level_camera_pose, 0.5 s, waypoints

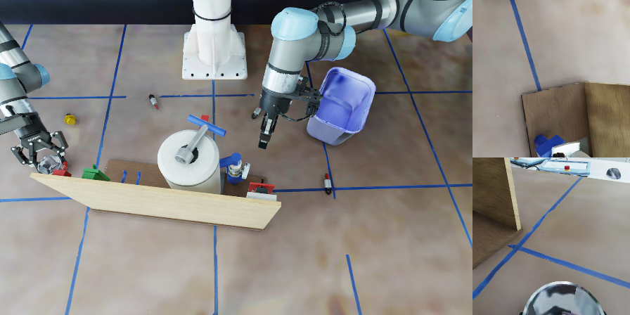R -560 783 320, 36 61 -70, -89 0 -45, 68. L 96 616 328, -12 91 -41, -26 -42 -87, 0. Camera 817, 3 91 42, 100 -4 0
R360696330536561430411500455068 L524654332488591459474458413000

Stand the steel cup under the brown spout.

R363690332536561430411501455028 L524654332488591459475458413000
